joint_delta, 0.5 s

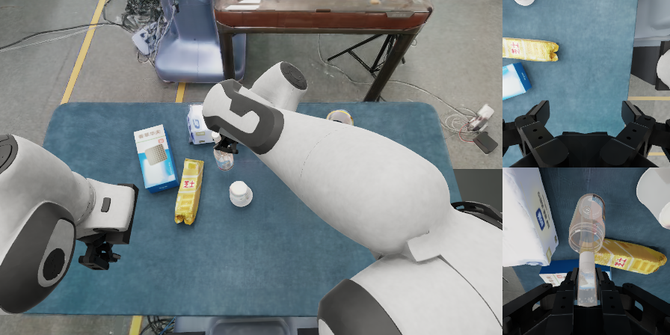R joints 17 24 5 -109 45 139 26, 601 68 177, 4 54 -84, -99 -8 -10, 19. L joints 0 -40 -1 -154 1 112 46, 325 249 307, -3 2 -100, -100 3 3, 85. Camera 212 -21 873, 40 0 -92, -3 -100 -1

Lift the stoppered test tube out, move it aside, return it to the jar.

R489495516471542533449481
